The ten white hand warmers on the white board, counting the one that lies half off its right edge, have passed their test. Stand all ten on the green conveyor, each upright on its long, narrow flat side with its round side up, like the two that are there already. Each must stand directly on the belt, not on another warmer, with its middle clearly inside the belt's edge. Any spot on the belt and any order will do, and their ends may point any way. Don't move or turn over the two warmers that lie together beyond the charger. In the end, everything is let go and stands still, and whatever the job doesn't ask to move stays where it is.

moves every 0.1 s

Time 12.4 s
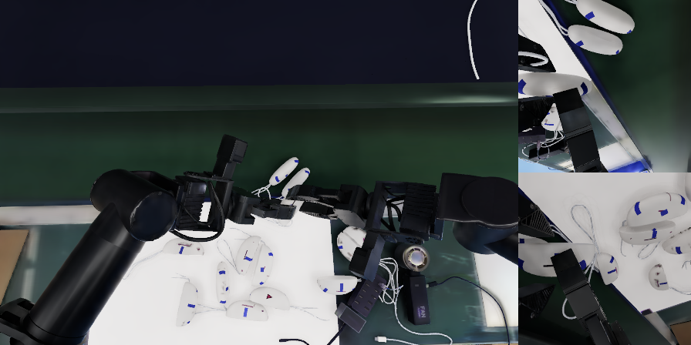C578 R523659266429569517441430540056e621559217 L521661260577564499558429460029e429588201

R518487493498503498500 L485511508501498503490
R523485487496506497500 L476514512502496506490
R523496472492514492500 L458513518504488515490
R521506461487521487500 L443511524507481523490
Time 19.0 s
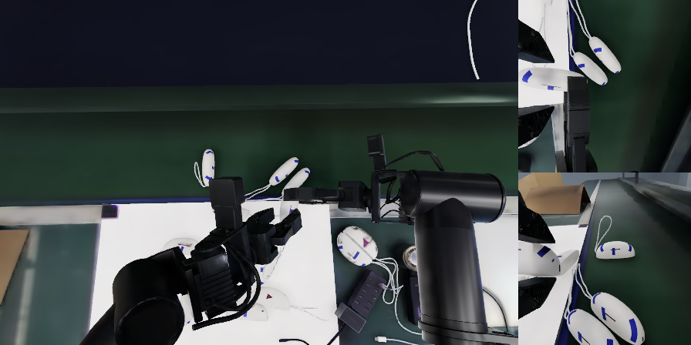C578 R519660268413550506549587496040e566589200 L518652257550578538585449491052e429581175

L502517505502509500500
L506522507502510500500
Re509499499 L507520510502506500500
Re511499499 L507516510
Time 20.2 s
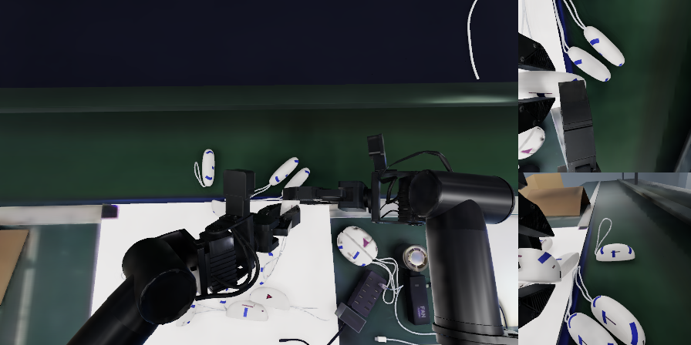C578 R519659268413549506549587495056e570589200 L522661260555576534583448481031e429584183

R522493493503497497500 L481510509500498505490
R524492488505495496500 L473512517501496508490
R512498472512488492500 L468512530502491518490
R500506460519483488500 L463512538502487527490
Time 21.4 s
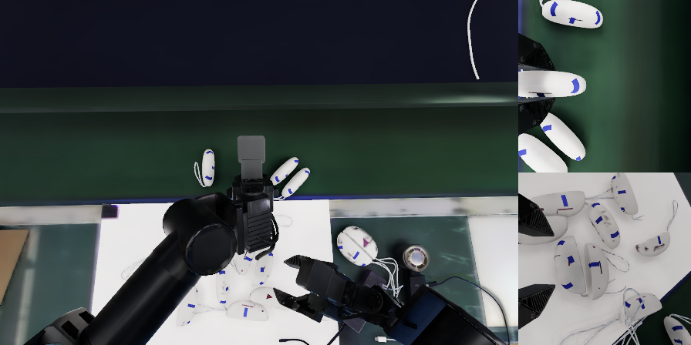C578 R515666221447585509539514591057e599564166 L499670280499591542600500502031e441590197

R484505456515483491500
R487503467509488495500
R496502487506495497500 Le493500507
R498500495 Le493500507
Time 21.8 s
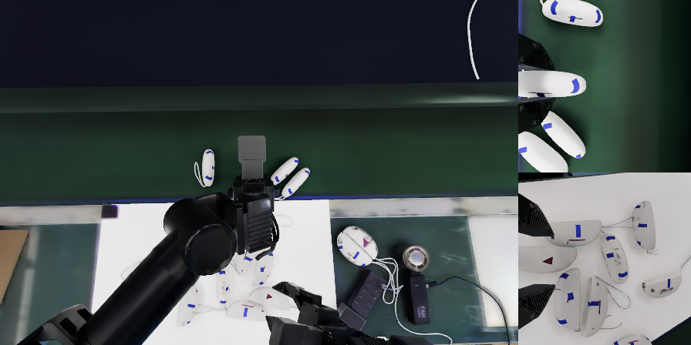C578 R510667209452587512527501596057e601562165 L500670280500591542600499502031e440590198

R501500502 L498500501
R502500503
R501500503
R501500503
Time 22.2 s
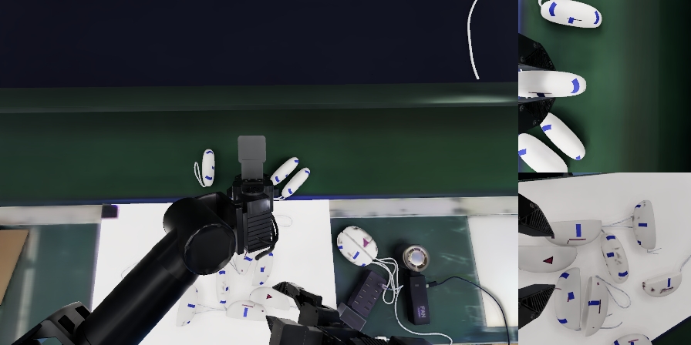C578 R510667209452587513527501596057e601562165 L499670280500591542600500502031e439590199

R501500502
hold
hold
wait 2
R500505500500500500496 L500505505
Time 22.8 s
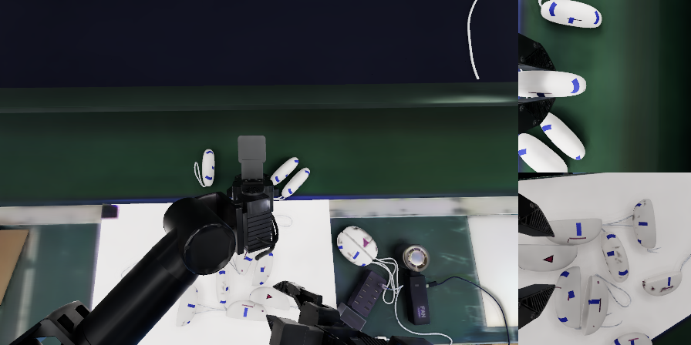C578 R511667210452587513527500596057e601562165 L499670280500591542600500502031e439590199

R500511500 L499510509
R501522501500499500500 L500519518
R501529501 L500526524
R502526502 L500525522e504500528
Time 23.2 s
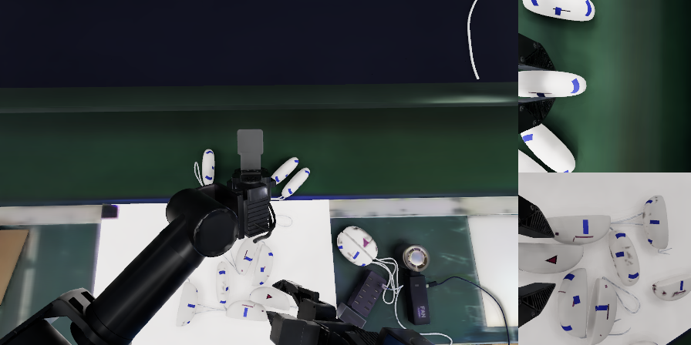C578 R511676209452587513526500597054e599565167 L499679287500591542600499502031e441590205

R500520501 L501520517e502500525
R499512501 L500513510
R499508500 L500507505
R498503500500500500476 L503502501500500499517
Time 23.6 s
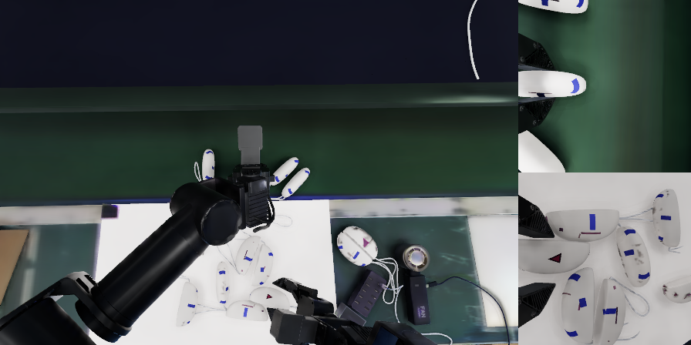C578 R512681210452587513526500597054e597567168 L498684290499591542600500502031e441590211

R498501500500500500476 L503500500500500499517e495499507
R498500500500500501481 L502496498500500500514e492499507
R499500500500500500490 L498493499500501501506
R500491500500500500490 L500479493500501500507
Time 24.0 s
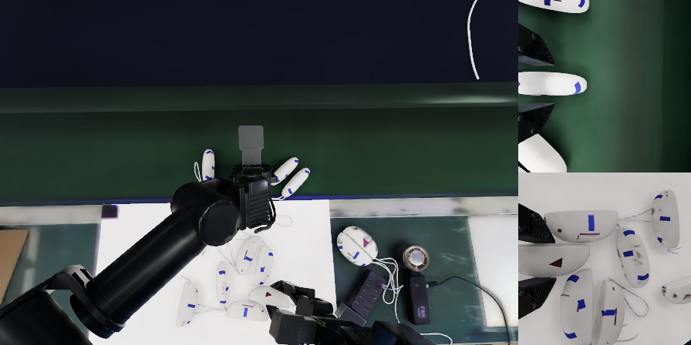C578 R511681210452587513526500597041e597567168 L499681289499591542600500502047e438590212

R500482501500500500490 L499468487500501500506
R496469502502498501490 L493465479498507496505
R493461505504497501490 L485467475497513493500
R481466514512492502490 L469474474496520492500
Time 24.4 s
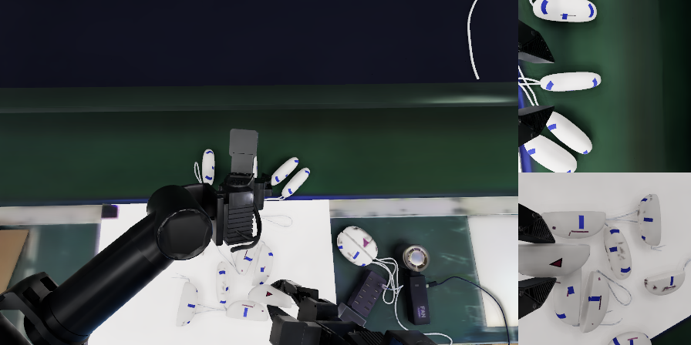C578 R510669213451586517522494597041e601564167 L498668279513592537599492487052e424586208

R472475524520487503490 L465480470494526490500
R465485533527482504490 L457482471494529490500
R463491538532480504490 L457481473494530489500
R462495539533479503490 L457481474494529489500
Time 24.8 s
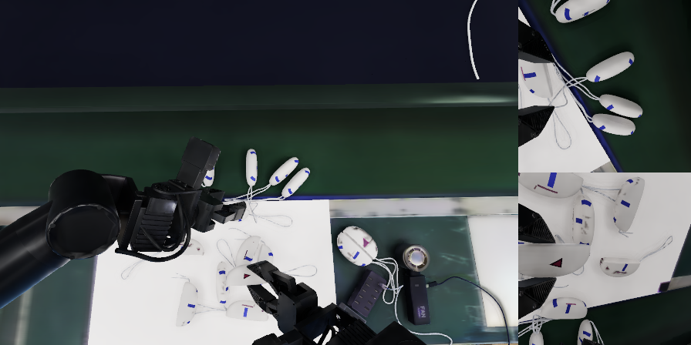C578 R498663225443575534503461592041e601568173 L488662265539590518584472454052e400573210

R461495540533479503490 L458482473494530490500
R460494542532480504490 L461483468494530490500
R462494542532481504490 L462483468494529490500
R470495535525485503490 L469487474495522492500
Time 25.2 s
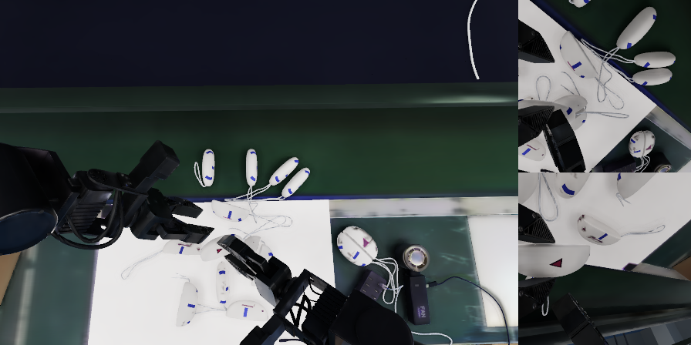C578 R481660242426550546482420558041e596578187 L473654251557581486548453426052e385555215

R477498526518488501490 L477491481496516495500
R486498514510494501490 L487496490498509498500
R494499506504498501490e494503502 L494498497499503499500
R497499500
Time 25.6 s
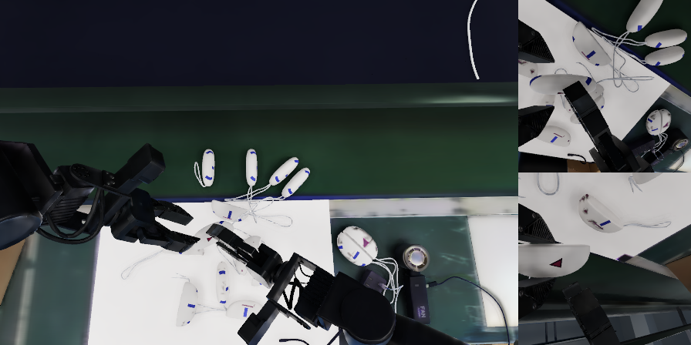C578 R477659248422543546478413545041e593581192 L468652247558578478538450422052e382550216

hold
hold
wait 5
L502505499
L504508498
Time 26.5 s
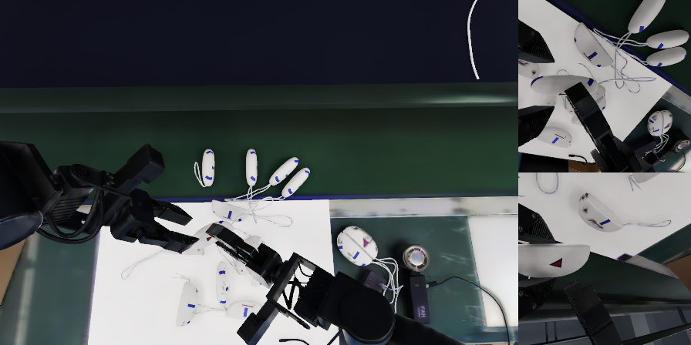C578 R477659248422543546479413545041e592581192 L468653247558578477538450422052e383551216

L510515495
L513520493
L514519492
L514515494
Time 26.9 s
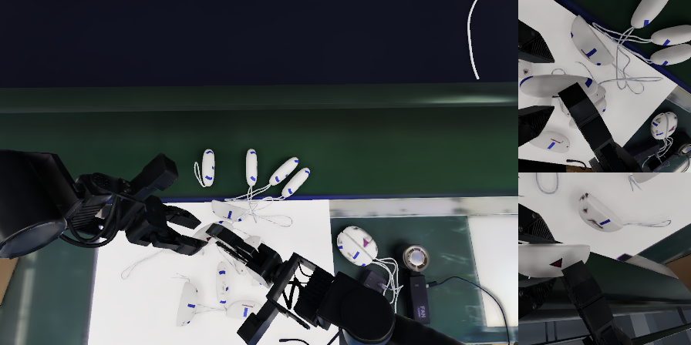C578 R477659248422543546479413545041e592581192 L472660245558578477538450422052e386556216

L509509497501500500468
L505504498501500500468
L502501499500500500476
L501501500500500500491
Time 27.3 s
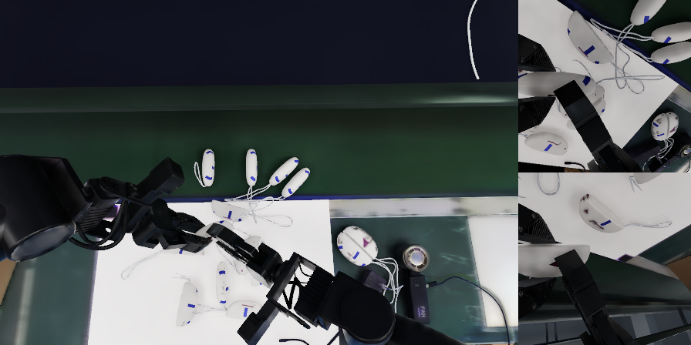C578 R477659248422543546479414545041e592581192 L474661244558578478537450422030e387558216

R500500499500500500518 L501501500500500500491
R500499499500500500518 L501501500500500500491
R505496496500500500515 L499502504
R511495494500500500506 L498504507
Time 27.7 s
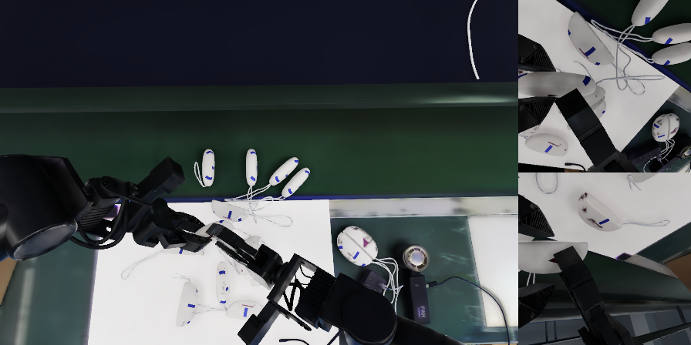C578 R477658247422543546479413545056e594580191 L473662245558579477538450422030e387558216

R519494492496502499506 L494507515501497501490
R523493493493504499505 L491509521502493503490
R517499501485510498500 L487508528505483507490
R510507509477515497500 L485506534508474510490
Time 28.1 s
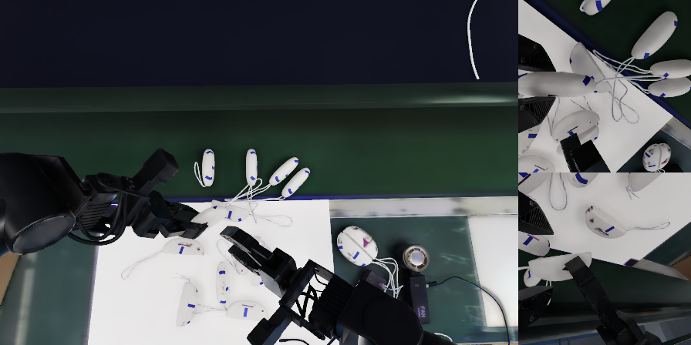C578 R485658245428553545482423561061e597577187 L469666253554584491554457428030e388559215

R502508517471519498500 L482504530508469513490
R500510521469521498500 L481504528508466514490
R498509523469522498500 L483503528509465513490e508513468
R498509522468523498500 L484503527509465513490e517521467
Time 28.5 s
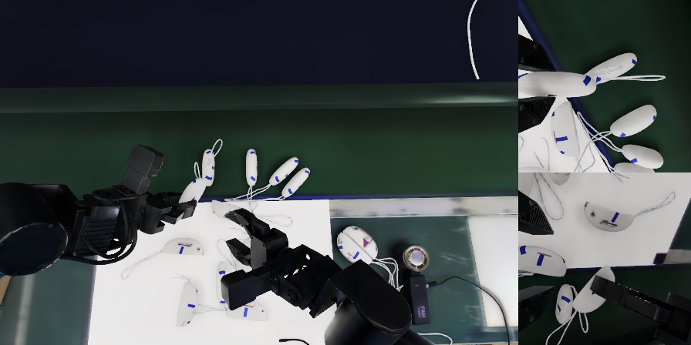C578 R485663252443575534502460592061e586581184 L460669266530592525590481460030e389562205

R498509523469522498500 L487503524508466512490
R497508524471521499500 L488503524508467511490
R498506522478516499500 L492502520506475508490
R499505518484512499500 L494502515504483505490
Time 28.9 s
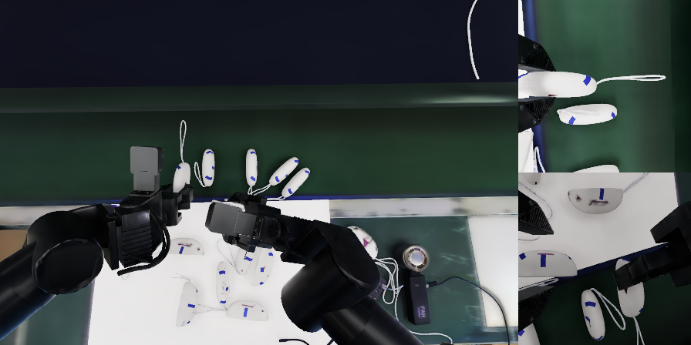C578 R484667258451586517526496596061e570586188 L455670274503592540600498496030e398571197

R500503511492506499500e491505518 L495500512503491502490
R500500506e501503511 L497498507502496500490
R502500502 L496498505
R501500500 L497498505
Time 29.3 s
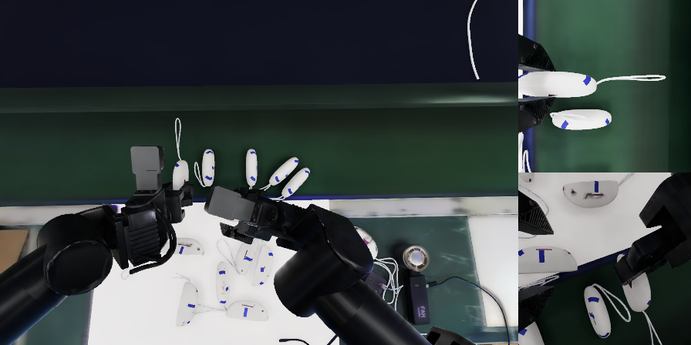C578 R484667260452587514530500596061e568588191 L455671275500591541600499501030e401573196

L497497506
L497497506
L498498504
L499499502
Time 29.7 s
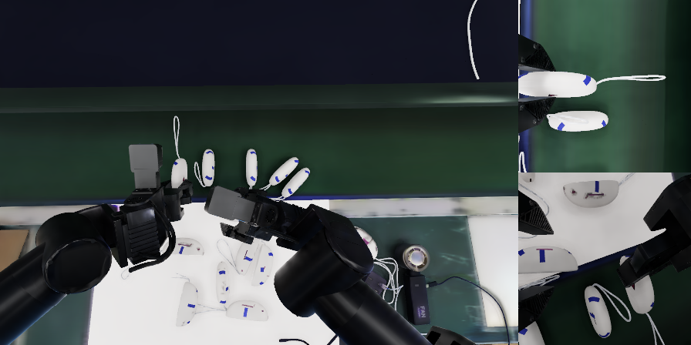C578 R484667260452587514530500596061e568588191 L455670276500591542600499502030e401573196

hold
hold
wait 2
R500504500 L500505504
R500507499 L500511508
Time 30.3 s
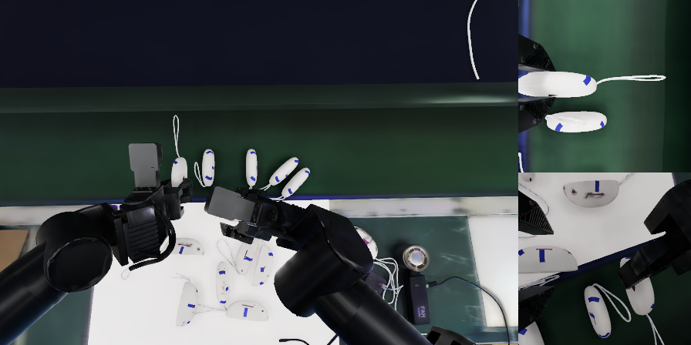C578 R484668260452587515529500596061e568588192 L454671278500591542600499503030e402574196

R501517498 L499522515
R501525499e506502511 L501530518
R502528499e507502514 L503529513
R503526502 L504524510
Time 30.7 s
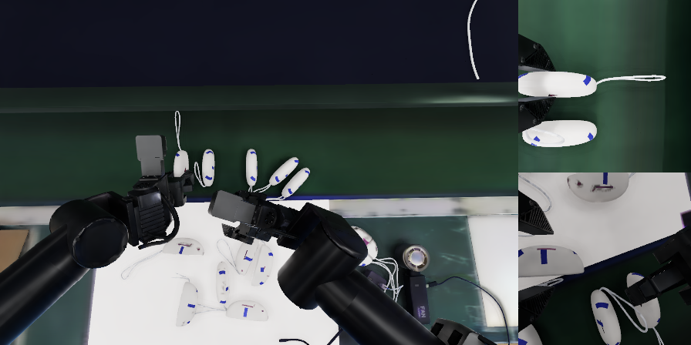C578 R484677260452587515530500596061e569588195 L453681285499590543600499503030e407578201

R500518500 L504517504
R500511499 L504510499
R499504501500501500469e506501510 L504505496499501500518
R500502501500501500469e509501511 L504503495499501500518
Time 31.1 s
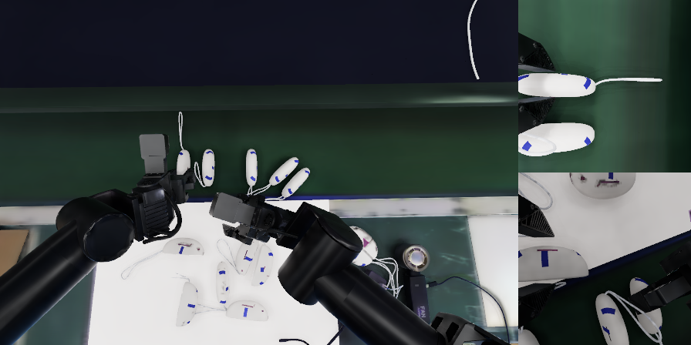C578 R484681259452587514530501595048e570589197 L453684286499590543600499503036e408579202

R501500502501499500475 L504498494499501500515
R500500501500499500489 L504495492499501500506
R499491501500500500489 L503482487500502501507
R499482500500500500489 L501470482500503501507
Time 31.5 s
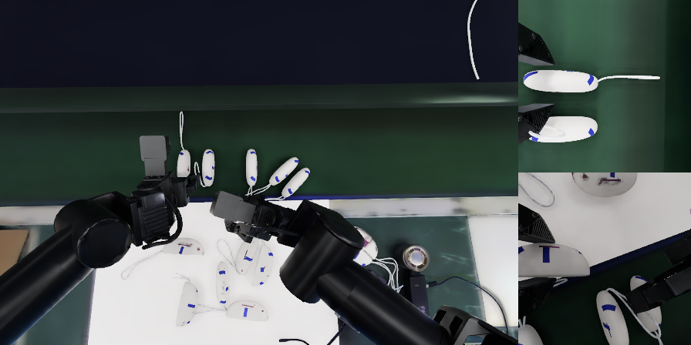C578 R485679260453587515530500595041e572589199 L455678283500590543600499502049e406577200

R496467497498499501490e513499506 L502468477503508504505
R496460493495498502490e514499511 L502471475507513508500
R490462489487493504490 L509482467510522512500
R487471481478489505490 L513490461512529514500
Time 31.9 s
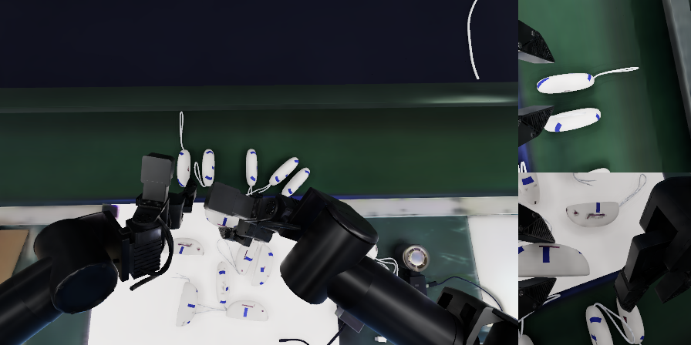C578 R482666253449586496523518596041e574588205 L455666277498583556597515481052e398570195

R486479481474488505490 L515494457513532515500e485482486
R485484482473488505490 L514495457514532517500e487484488
R490491489482492504490 L515496455514532517500
R495495497490496502490 L514495457515533517500
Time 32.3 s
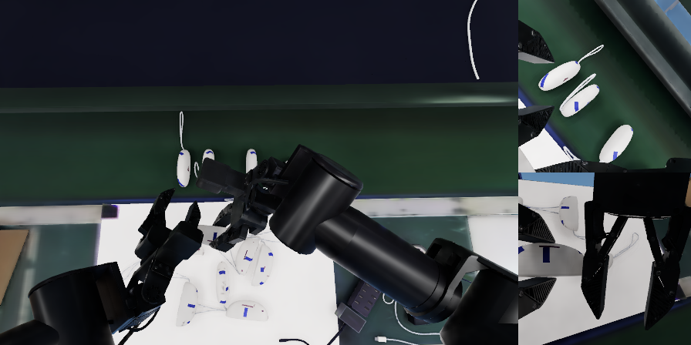C578 R478660244447576462508549587041e571588219 L460660266509565575573547450051e393564192

R497497501496498501490e500497516 L513498455514533518500
R497498508e502497513 L513500453513533518500
R500499512503500500490 L514500453512532517500
R498498505 L512498456512532517500
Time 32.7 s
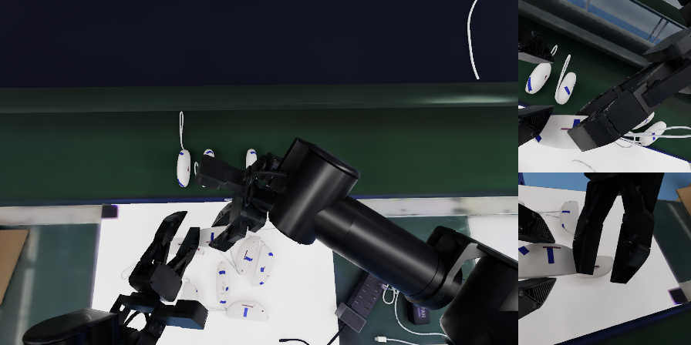C578 R478660245448575460507551586041e571588223 L465657255527552581537572442051e389561192

R498498503 L510498460512529516500
R498498503 L508498462511526515500
R498498502 L505500471507518511500
L502500480504511507500
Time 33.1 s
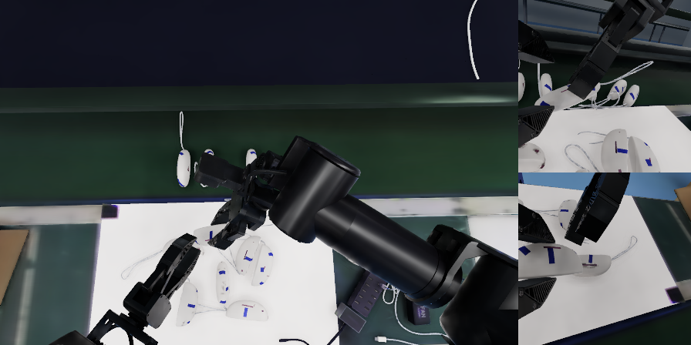C578 R477660246447575460506550586041e571588223 L469654242546545576499586450051e387558193

Re503499505 L501501489501505503500
Re504499505 L499503492
R503502500 L499503494
R501501499 L499503494
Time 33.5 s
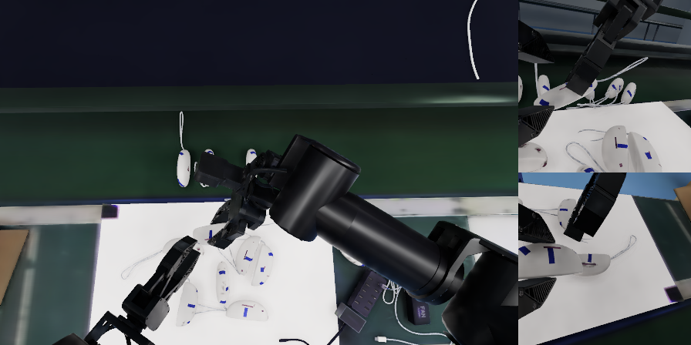C578 R477660246447575460506550586041e572587224 L469654241547545576497587450052e387557193

R500500498 L500502494
R500500498 L500502494
L500502496
L500501498
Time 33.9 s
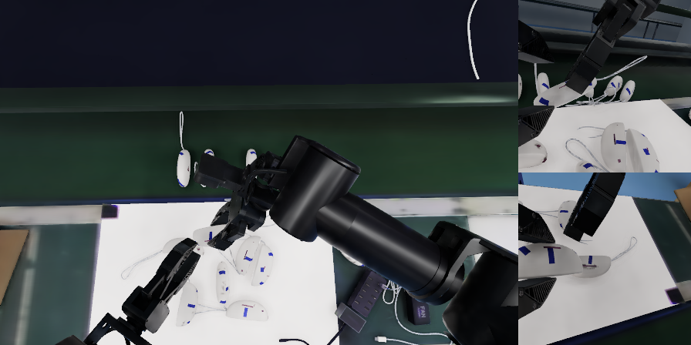C578 R477660245447575460506551586041e572587224 L469654240548546575497586450052e387557193

hold
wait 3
L500501499500498497500
L500503498500496493500
L502505496499492485500
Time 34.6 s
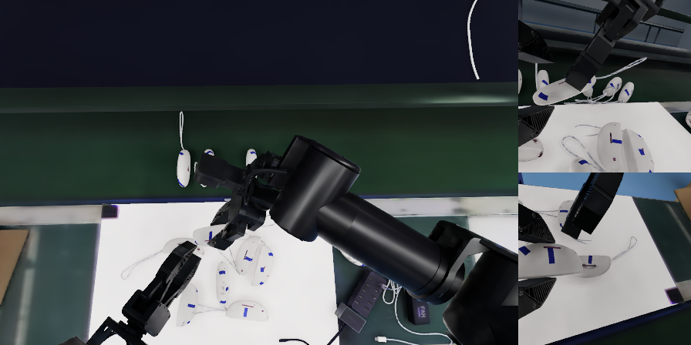C578 R477660246447575460506550586041e572587224 L469655239548544576502586449052e387558193

L501507497498488480500
L502510503498488481500
L505510507499490483500
L509509518500493490500
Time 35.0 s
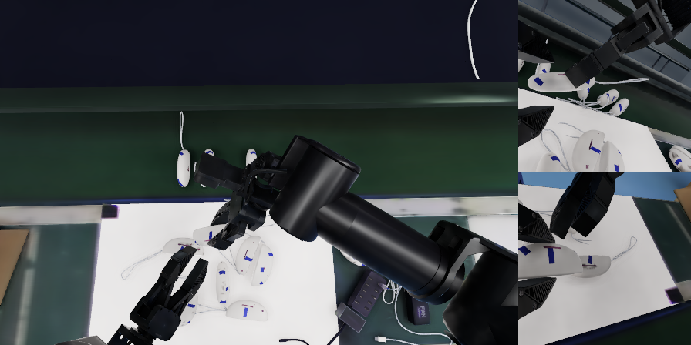C578 R477660246447575460506550586041e572587224 L471659237547534581534578448052e394565191

Re504498506 L511510527501496496500
Re504498506 L511506529502498498500
R502501502 L508504525
L504501517501499499469
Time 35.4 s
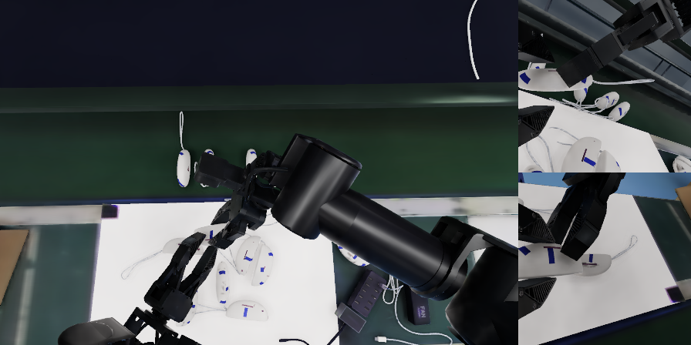C578 R478660246447575460506550586041e573587226 L475662244546533582537577448048e397569193

R499500498 L501499512501499499469
L499499508501499500476
R498498500 L499500506501499500491
R498498500500500501518 L499500505501499500492
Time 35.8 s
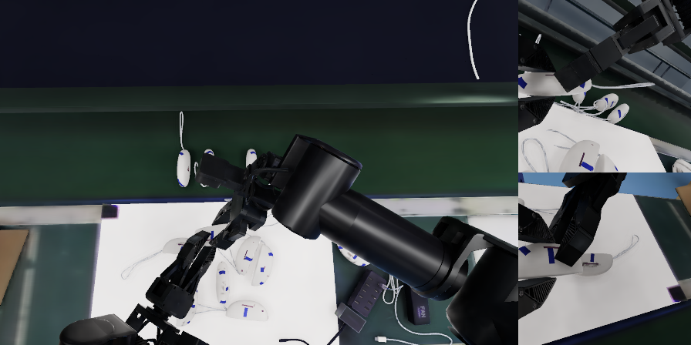C578 R478660246448575460507550586041e573587226 L475662245546532582537577449029e398570193

R498498500500500501518 L499500505501499500492
R502493502500500500515 L500503503501499500492
R509492506500500499506e510496509 L502505500
R520486512501503499500e520495505 L501510499498497499490
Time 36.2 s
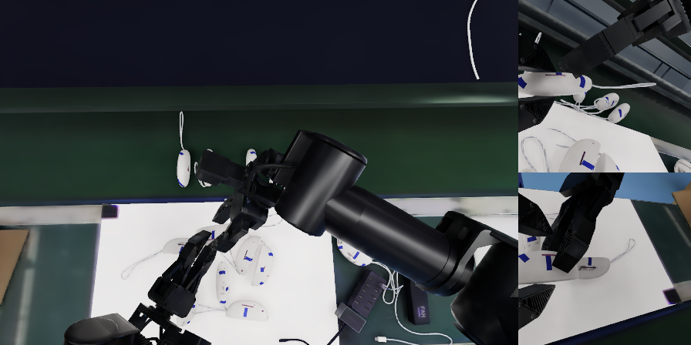C578 R479657246446574460506551586057e576586226 L476664245545532583538577449029e399571193

R530483516503506497500 L499514499496495498490
R546489517505515495500 L489510509490487493490
R557495516507522493500 L479506520484480490490
R568502511507528491500 L472500528481475488490
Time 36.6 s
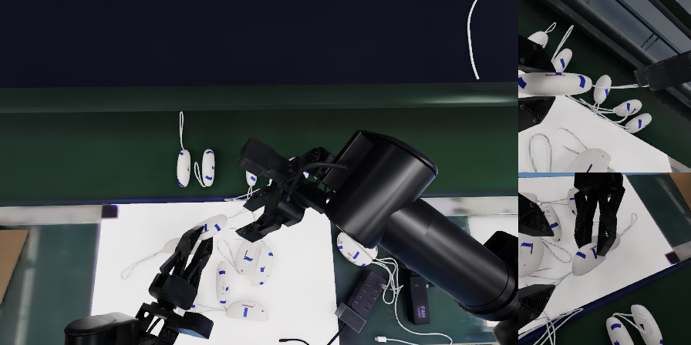C578 R497652254445581480530542586057e587584215 L470669250531545584557562446029e399571192

R570503510508531491500 L468498531479473486490
R573506507508533491500 L467496532479472486490
R574506506508533491500 L466496534479472486490e486486498
R573506505507533490500 L468495534479472486490e488487501
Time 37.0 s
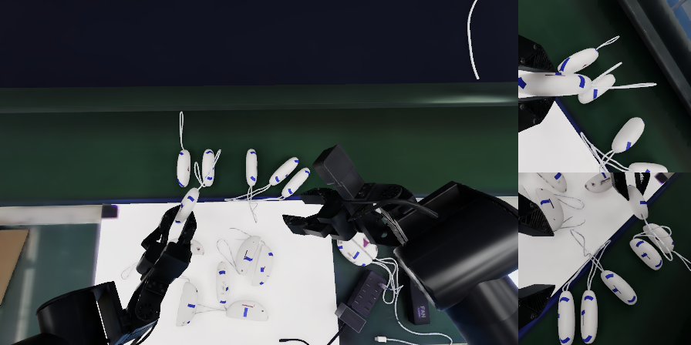C578 R525653261454588515569525568057e590580185 L456671261509568572586531460029e394566193

R573506505507534490500 L466495534479471486490
R573505506507533491500 L468495535479472486490
R574506505507532491500 L467494539481473488490
R570505505507530491500 L472492537487479491490
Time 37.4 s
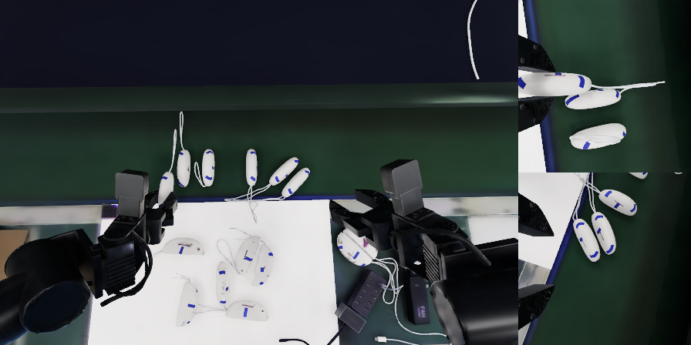C578 R552653266478588542594508532057e577573164 L445671271501588548600504491029e390563197

R563505503506527492500e476488478 L477493532491485494490
R544505501503518494500e495492490 L485497518495492497490
R530504499501509496500 L490496514500496500490
R513502499500504498500 L496498505
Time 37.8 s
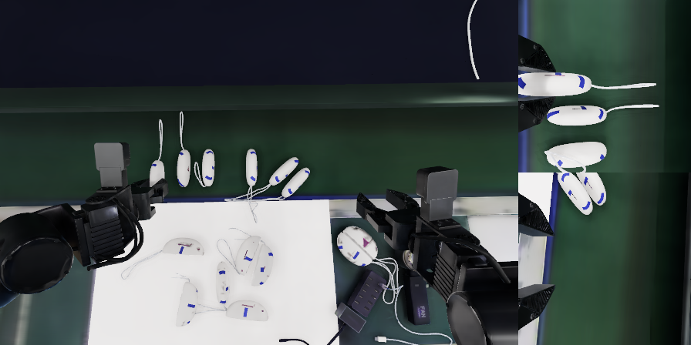C578 R566654268493586550599502511057e572571159 L440670277500591542600499501029e390563201

R507503497 L496499504
R503502497 L497499503
R503502498 L498499503
R503502498 L498499503
R503502498 L498499503
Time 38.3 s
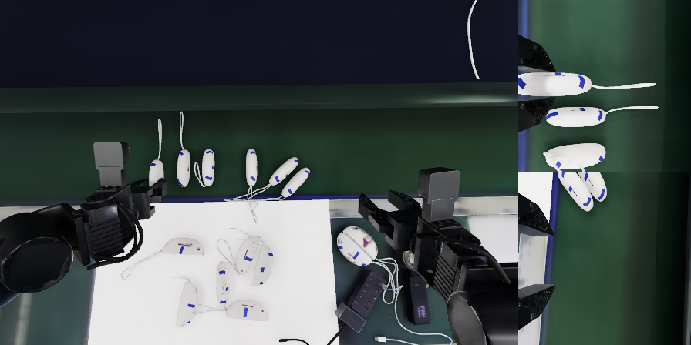C578 R568654268494587550600501510057e571571159 L440670277500591542600500502029e390563201

R502501499 L498499502
R501501499 L499499502
hold
hold
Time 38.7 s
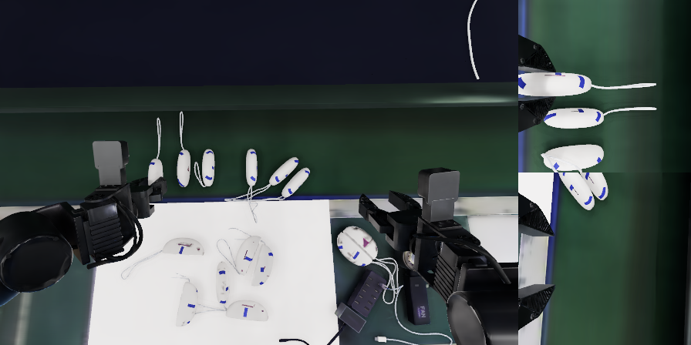C578 R568654267495587549600500510057e571571159 L439670278499591542600500502029e390563201

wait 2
L500505504
L500510508
L501521515
L502530519
